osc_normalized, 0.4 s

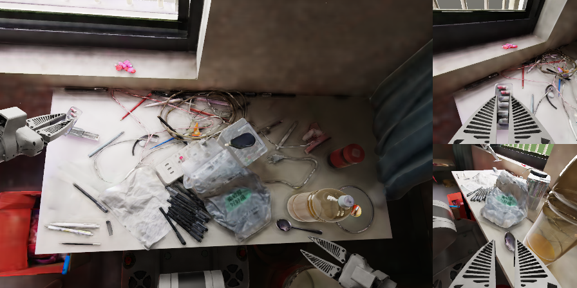R 201 -353 104, 50 61 -61, 83 -54 14, 39. L 601 379 121, 57 -50 -66, -58 -81 11, 22. Camera 300 69 1020, 24 -15 -96, -4 -99 15

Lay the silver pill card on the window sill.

[0.000, 0.000, 0.000, 0.000, 0.000, 0.000, 0.34, 0.286, -0.035, 0.049, 0.006, 0.077, 0.166, 0.82]
